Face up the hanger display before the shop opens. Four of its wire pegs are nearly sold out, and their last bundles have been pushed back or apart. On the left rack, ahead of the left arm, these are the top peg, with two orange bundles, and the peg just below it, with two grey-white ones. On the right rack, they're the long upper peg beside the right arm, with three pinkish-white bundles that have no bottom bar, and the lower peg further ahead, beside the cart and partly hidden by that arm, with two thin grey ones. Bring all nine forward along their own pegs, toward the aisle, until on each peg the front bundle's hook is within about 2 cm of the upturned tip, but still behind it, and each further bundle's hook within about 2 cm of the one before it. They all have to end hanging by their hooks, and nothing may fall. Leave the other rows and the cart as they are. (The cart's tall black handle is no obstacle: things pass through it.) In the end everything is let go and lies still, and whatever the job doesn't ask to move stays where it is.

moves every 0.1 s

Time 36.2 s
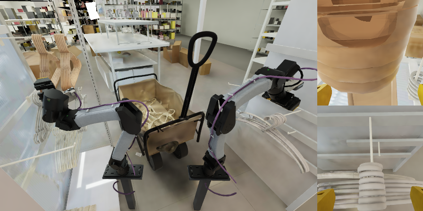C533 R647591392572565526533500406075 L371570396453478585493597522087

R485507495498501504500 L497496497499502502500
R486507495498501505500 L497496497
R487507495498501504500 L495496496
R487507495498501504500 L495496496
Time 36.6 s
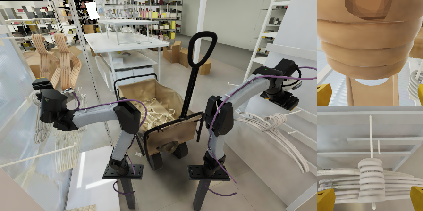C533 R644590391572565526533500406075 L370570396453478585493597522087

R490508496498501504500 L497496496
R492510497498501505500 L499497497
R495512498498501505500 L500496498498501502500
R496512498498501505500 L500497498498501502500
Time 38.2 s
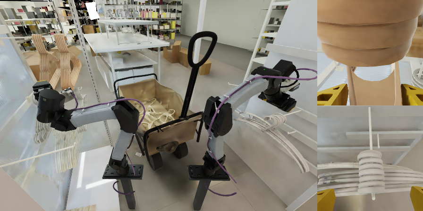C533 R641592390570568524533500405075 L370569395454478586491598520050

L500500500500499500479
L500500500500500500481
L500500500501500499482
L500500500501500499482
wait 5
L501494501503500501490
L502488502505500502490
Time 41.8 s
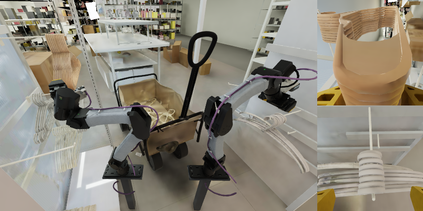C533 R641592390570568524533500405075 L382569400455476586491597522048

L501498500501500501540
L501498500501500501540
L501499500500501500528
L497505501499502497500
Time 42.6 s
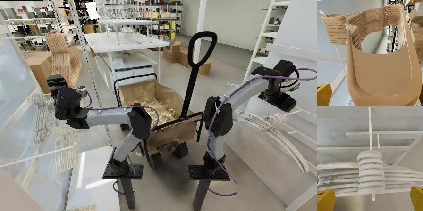C533 R641592390570568524533500405075 L383567399455474585487596523087

L508512476497493495500
L513516465496489495500
L516519462495488494500
L505528467495492493500
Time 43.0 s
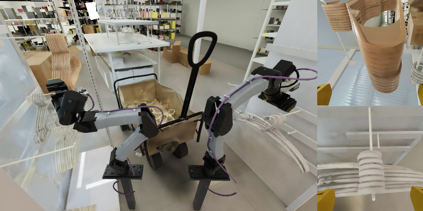C533 R641592390570568524533500405075 L387569387442476578484597517087

L493536472496494491500
L488538477496497492500
L483538479497497494500
L482535480496498497500
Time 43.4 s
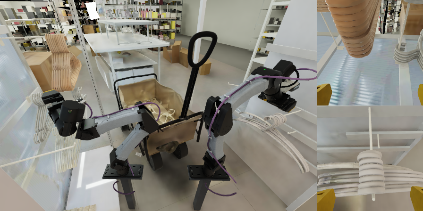C533 R641592390570568524533500405075 L382580379435483574491599514087

L481534481495497498500
L488523487495498501500
L490523488494499502500
L488527486494499502500
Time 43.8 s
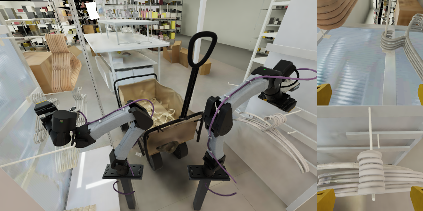C533 R641592390570568524533500405075 L376589373432488572496599513087

L484533483494498502500
L490525488494499502500
L490527490494500502500
L491527490493500503500
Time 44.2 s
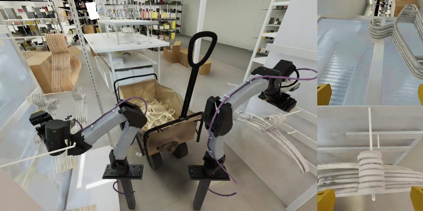C533 R641592390570568524533500405075 L370598368430491571498599511087

L487535487493501502500
L485541487494502501500
L487541489493503502500
L490538492492504503500
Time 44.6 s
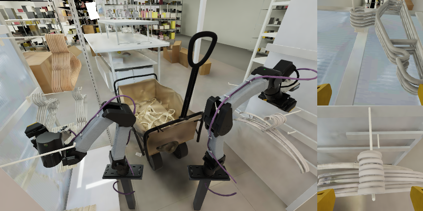C533 R641592390570568524533500405075 L364610364429495570503599510087

L490537494492506503500
L489538496492508503500
L489535498493508503500
L490520510494512505500
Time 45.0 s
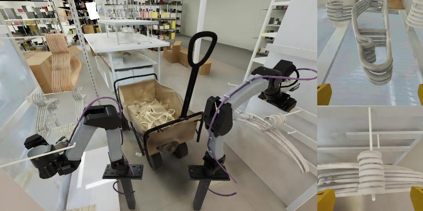C533 R641592390570568524533500405075 L359625361432500574508599507087

L491504520494515507500
L491495525494516508500
L495493520495513507500
L497497516497511505500
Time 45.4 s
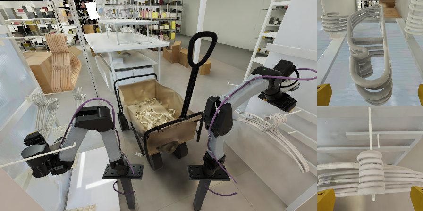C533 R641592390570568524533500405075 L355625367441500581504600503087

L497500514498510503500
L497500515498510503500
L497497513498509503500
L498496512499508503500
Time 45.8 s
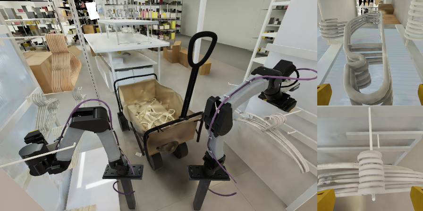C533 R641592390570568524533500405075 L354626370446500584503600502087

L498497511499508502500
L498499512499508502500
L498498511499508502500
L499498508499507501500
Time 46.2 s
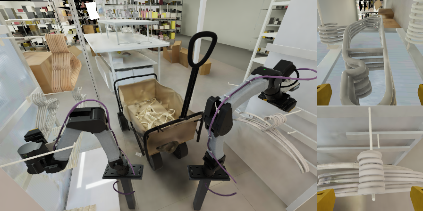C533 R641592390570568524533500405075 L352626373450499586502600502087

L501499505499505501500
L502499504499504501500
L502500504499504500500
L502500504499504500500
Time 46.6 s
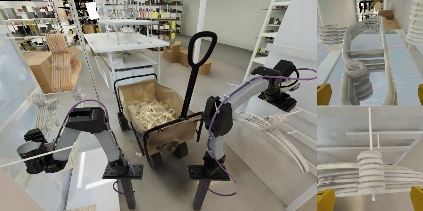C533 R641592390570568524533500405075 L352625373451500587502600501087

L502500503500504500500
L501500502
hold
hold
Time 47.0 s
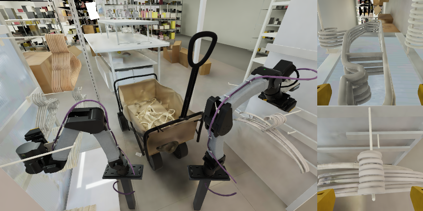C533 R641592390570568524533500405075 L353626374454500589503600502087

hold
hold
hold
hold
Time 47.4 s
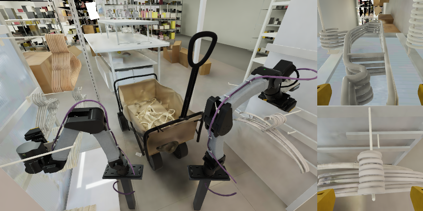C533 R641592390570568524533500405075 L353625374454499589502600502087

hold
L500501500500499500460
L500501500500499500460
L500501500500499500466
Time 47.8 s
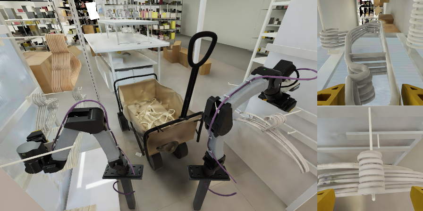C533 R641592390570568524533500405075 L353625374454499589502600502053

L500501499500499500482
L500501499500499500484
L500501500500499500485
L500501500500500500485
L500501500500500500486
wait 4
L503494499
L504487498501500501490
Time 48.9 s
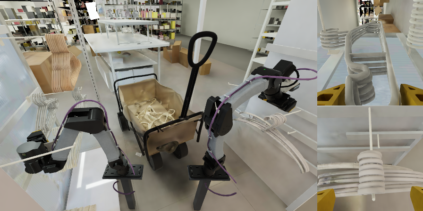C533 R641592390570568524533500405075 L353625374454499589502600502050

L514487502
L524488506
L537489511
L544488513500501504490
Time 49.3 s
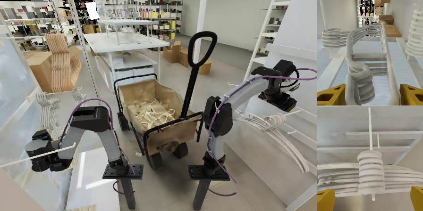C533 R641592390570568524533500405075 L360624376454499589505600504049

L538489511500501504490
L537490512499501504490
L539490514499501505490
L538491514499501505490
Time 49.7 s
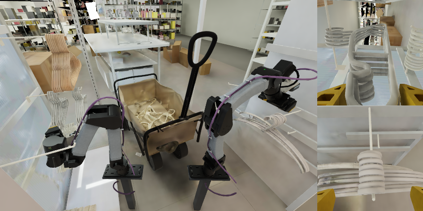C533 R641592390570568524533500405075 L371623380454498589503600504048

L533493513499501503490
L527494512499501503490
L524495512
L520497510
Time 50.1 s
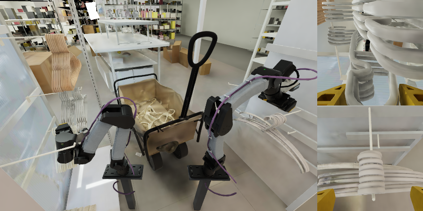C533 R641592390570568524533500405075 L380622384456497590501600504047

L515499507
L512500505
L510500504
L509502504
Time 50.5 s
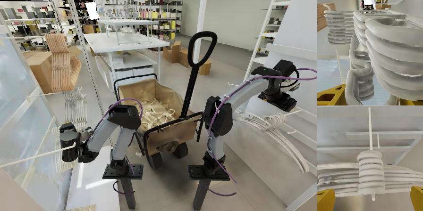C533 R641592390570568524533500405075 L383622385456497590501600504047

L508504504
L508506504
L507506504
L506505503
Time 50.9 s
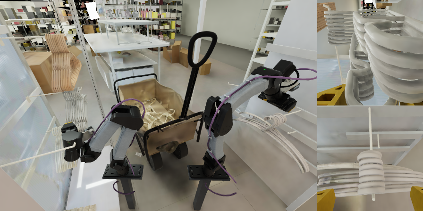C533 R641592390570568524533500405075 L384622386454497589501600504047

L505505503
L505504503
L505504503
L505504503
L504504502
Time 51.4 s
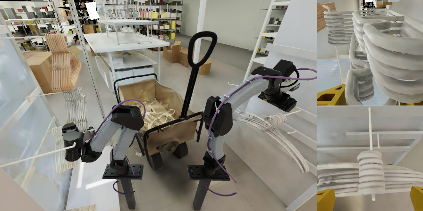C533 R641592390570568524533500405075 L384622386454497589500600504047

L503503502
L503503502
L503503502
L503503501
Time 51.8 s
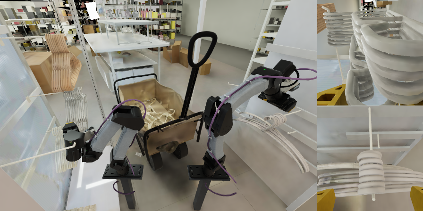C533 R641592390570568524533500405075 L385623386453497588499600503047

L502502501
L502502501
L502501501
L502501501500502498536
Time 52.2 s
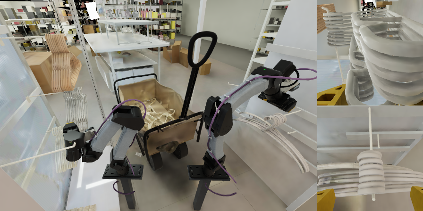C533 R641592390570568524533500405075 L385623387455497589499600503052

L501501500500502499536
L499499499501500499524
L495496497501497500500
L494495497501496501500
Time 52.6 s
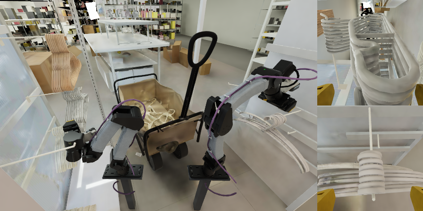C533 R641592390570568524533500405075 L387624387458498591502600503081

L495495497501496501500
L501496485500491501500
L505497475500486501500
L509499471500484500500
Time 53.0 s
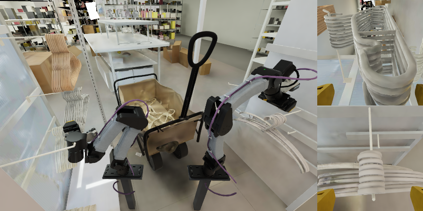C533 R641592390570568524533500405075 L388623383450497587497600501081

L509504475500487497500
L508506481501491495500
L507507484501493495500
L506508487502495495500
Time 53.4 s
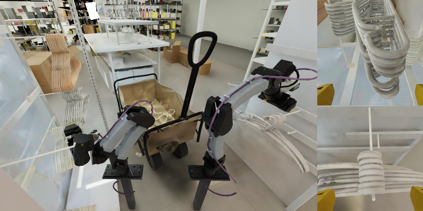C533 R641592390570568524533500405075 L390623376440498580497600500081

L506507490502496495500
L506505491502497496500
L505502494
L505501494500498499500
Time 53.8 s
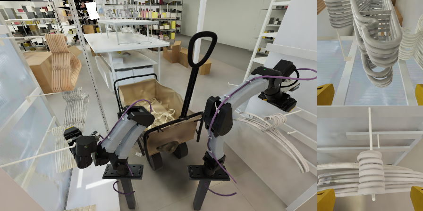C533 R641592390570568524533500405075 L391624374436499577501600502081

L506501493499497500500
L505500494499497501500
L504501496
L503500499
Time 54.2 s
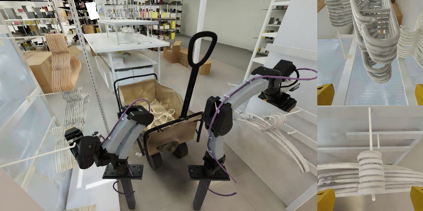C533 R641592390570568524533500405075 L392624372435499576500600501081

L502500499
hold
L500501498
hold
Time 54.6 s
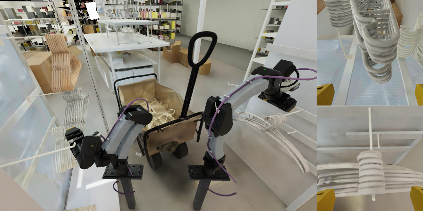C533 R641592390570568524533500405075 L393624372435499576500600501081

hold
hold
hold
hold
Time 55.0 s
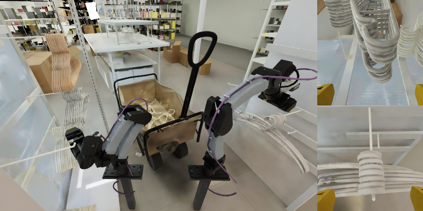C533 R641592390570568524533500405075 L393624372435499576500600500081

hold
hold
hold
hold
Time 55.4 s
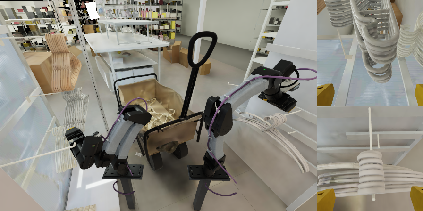C533 R641592390570568524533500405075 L393624372435499576500600501081

hold
hold
hold
hold
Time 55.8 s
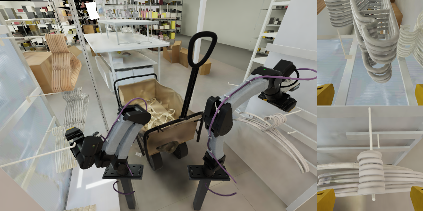C533 R641592390570568524533500405075 L393624372435499576500600501081

hold
hold
hold
hold
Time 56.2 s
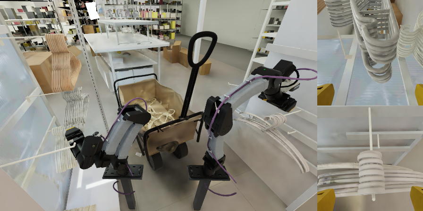C533 R641592390570568524533500405075 L393624372435499576500600501081

hold
hold
hold
hold
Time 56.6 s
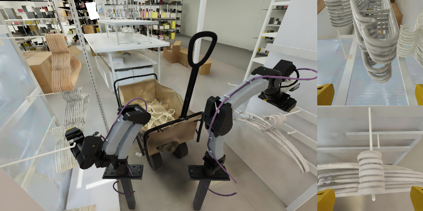C533 R641592390570568524533500405075 L393624372435499576500600501081

hold
hold
hold
hold
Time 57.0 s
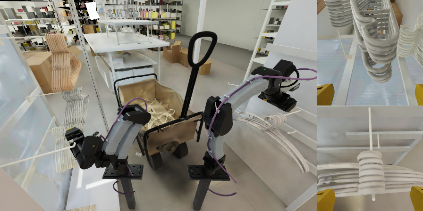C533 R641592390570568524533500405075 L393624372435499576500600501081

done
